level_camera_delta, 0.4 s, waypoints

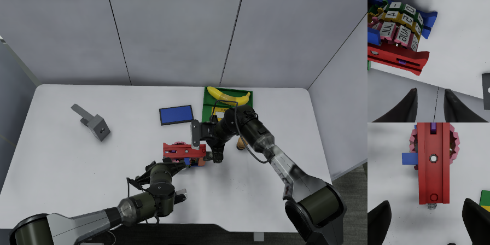R 86 784 320, -29 96 3, -5 -4 100, 72. L -58 783 264, -9 75 66, -94 16 -31, 27. Camera 952, 2 89 46, 100 -2 0

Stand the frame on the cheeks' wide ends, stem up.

R538519474495498529501 L402452494496442452501
